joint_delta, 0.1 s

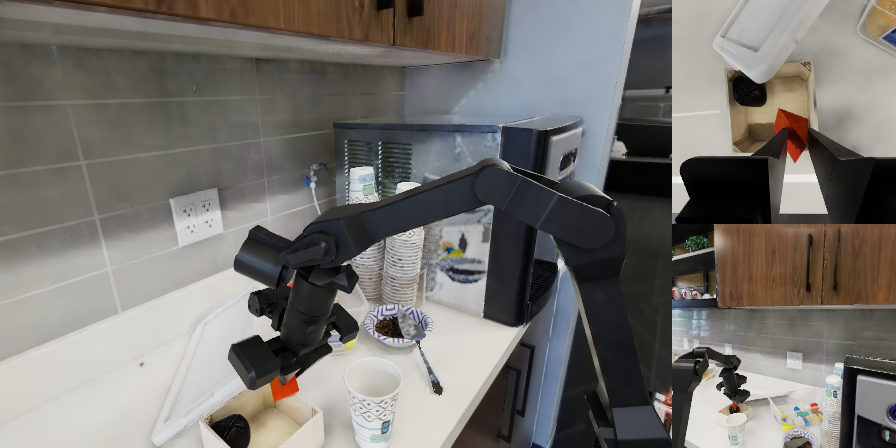R joints 24 110 87 -48 4 29, 406 167 130, 33 7 -94, -8 -99 -10, 16. Camera 43 453 513, 64 -70 -32, -75 -66 -4

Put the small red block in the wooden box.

R523537530481538528495
